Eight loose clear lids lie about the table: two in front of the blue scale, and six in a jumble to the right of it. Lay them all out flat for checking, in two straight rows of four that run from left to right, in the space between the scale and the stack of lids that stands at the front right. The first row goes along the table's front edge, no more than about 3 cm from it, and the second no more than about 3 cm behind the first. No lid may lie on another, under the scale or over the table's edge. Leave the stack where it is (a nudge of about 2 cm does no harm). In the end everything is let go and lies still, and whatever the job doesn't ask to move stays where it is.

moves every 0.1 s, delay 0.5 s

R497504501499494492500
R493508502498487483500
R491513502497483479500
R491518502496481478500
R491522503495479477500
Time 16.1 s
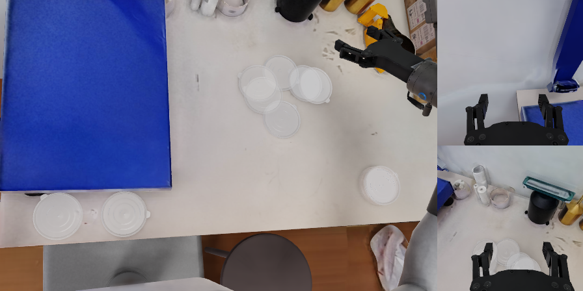C571 R593650349460558571588503548073e614646232 L426649358503528596600500497072e429675228

R491523503494477477500
R490525503493475477500e499476533
R489526504493474477500e491488538
R489527504492472478500
R486528504490471480500
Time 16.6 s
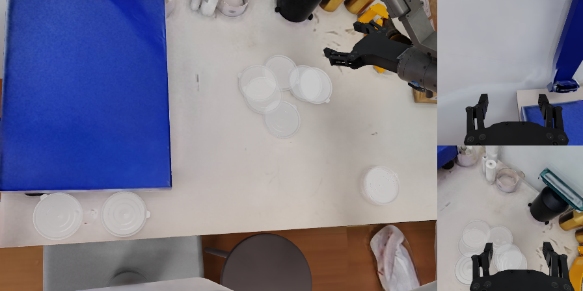C571 R588656350463573558569480570073e620633237 L426649358503528596600500497072e429675228

R486528505489472482500
R491530504488470480500e482458544
R492532504487469481500e473460547
R494532505487469481500e464466548
R497530505488471483500
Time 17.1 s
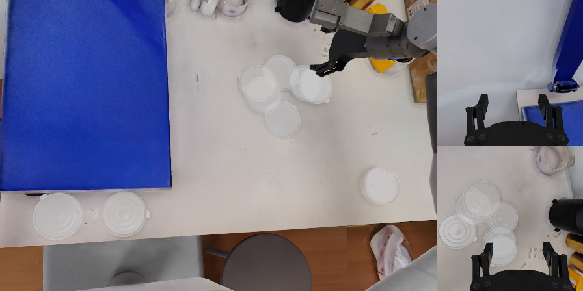C571 R583670351476592531517472595073e618623255 L426649358503528596600500497072e429675228

R496528504488474486500
R496526503488477489500
R496524504489479491500
R501513503494489494500
R503505501499498497500
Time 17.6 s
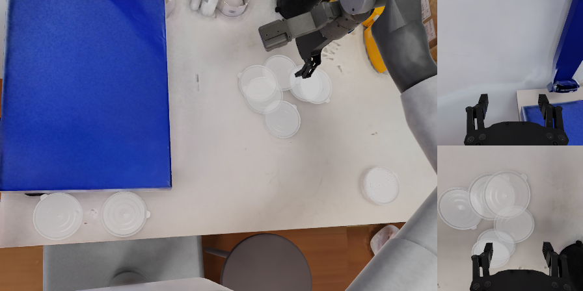C571 R576686352495600503460496592073e605609276 L426649358503528596600500497072e429675228

R503501500
hold
hold
hold
R497506498
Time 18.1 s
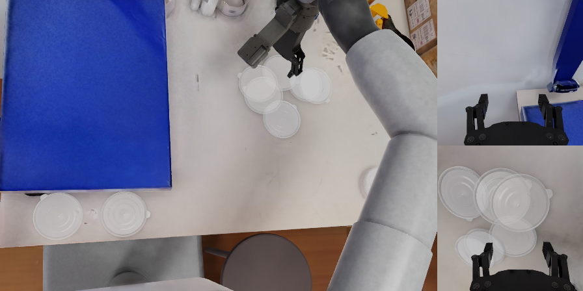C571 R574696353511599487433517572073e587607290 L426649358503528596600500497072e429675228

R494513494
R495519493
R499520496e491501504
R500516498e489498505
R503510500
R496505495
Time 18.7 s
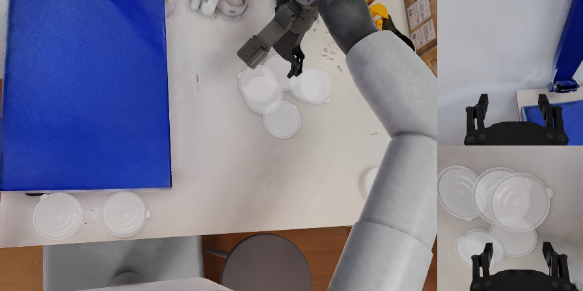C571 R573698353511599488434516573073e587607290 L426649358503528596600500497072e429675228

R489503489
R488501485
R488501485e502486499
R488501484e501485499
R490500484
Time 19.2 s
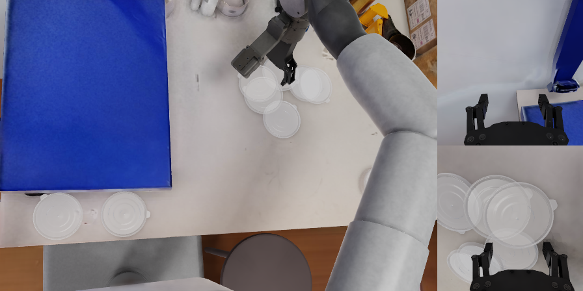C571 R572705352511599488434517573073e585607291 L426649358503528596600500497072e429675228

R489501484
R488501484
R488500484500501501500
R488500484501502502500
R491501483503508503500
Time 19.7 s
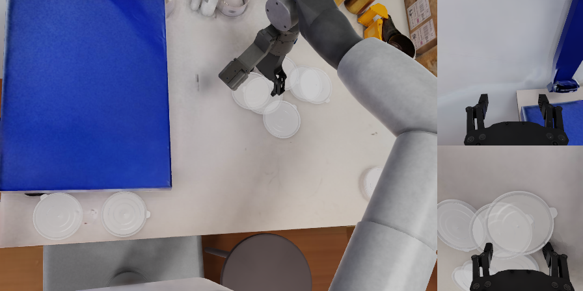C571 R566706345511599488434517573073e587603290 L426649358503528596600500497072e429675228

R492501482504513503500
R493502485505510505500
R492505487507505507500
R491505485506502505500
R488507480503500503500
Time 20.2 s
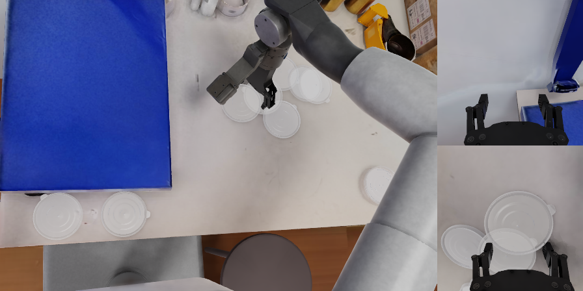C571 R561706337509599489436514576073e591600287 L426649358503528596600500497072e429675228

R485507474
R485502476
R479500472
R476500469e504506497
R473500467e503508498
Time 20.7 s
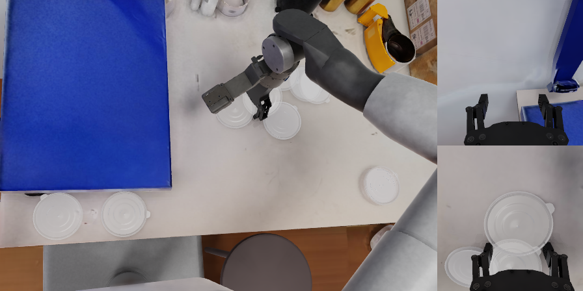C571 R557707331501600500446500584073e601599281 L426649358503528596600500497072e429675228

R472501466
R475500471
R478500475
R484500482
R487500486
